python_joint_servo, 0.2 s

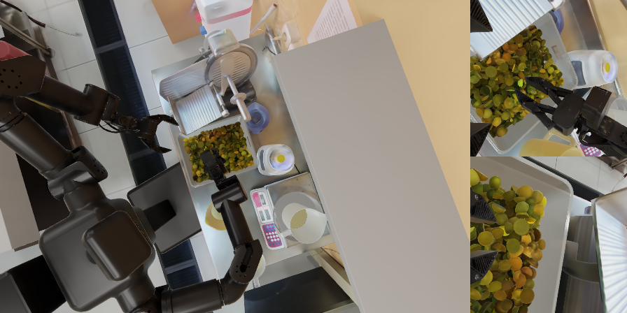R joints 95 -161 -67 -96 -69 28 8, 361 137 158, 0 59 -81, 100 0 0, 35. L joints -1 135 -53 -149 72 -21 3, 282 250 316, 48 -48 -73, -70 -71 0, 103. Camera 438 12 1362, 2 5 -100, 87 -49 0
right.servo_j([1.665, -2.817, -1.166, -1.683, -1.201, 0.483, 0.141])
right.gripper.move(0.035)
left.servo_j([-0.020, 2.354, -0.931, -2.596, 1.261, -0.360, 0.058])
left.gripper.move(0.103)

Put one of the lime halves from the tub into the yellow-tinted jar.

right.servo_j([1.675, -2.828, -1.162, -1.666, -1.194, 0.475, 0.142])
right.gripper.move(0.036)
